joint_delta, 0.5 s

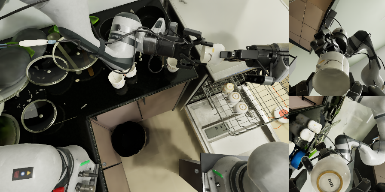R joints -38 20 13 -139 64 88 82, 397 -204 222, 1 100 -5, -48 5 88, 89. L joints 10 41 -37 -121 -87 107 36, 397 -178 227, -26 -96 11, 51 -4 86, 66. Camera 66 -2 718, 32 6 -94, 7 -100 -4

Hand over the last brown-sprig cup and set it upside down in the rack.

R500499500499500501500443 L500500501500500501500460
